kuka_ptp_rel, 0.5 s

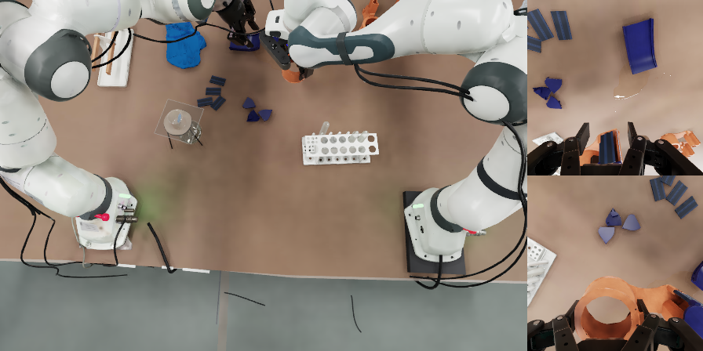R joints 34 21 16 -108 -6 128 -76, 417 -65 168, -2 0 -100, 80 60 -2, 78. L joints -29 22 -8 -109 -31 141 -87, 511 70 193, -2 -43 -90, 96 -26 10, 55. Camera -185 8 1154, 25 1 -97, 3 -100 -1

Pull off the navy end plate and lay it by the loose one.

R: PTP_REL {A1 2.29, A2 2.19, A3 0.48, A4 1.32, A5 -0.99, A6 0.74, A7 3.20}
R: GRIP(38.3)
L: PTP_REL {A1 6.69, A2 -5.84, A3 -7.35, A4 -8.44, A5 -19.98, A6 2.38, A7 20.77}
L: GRIP(54.9)
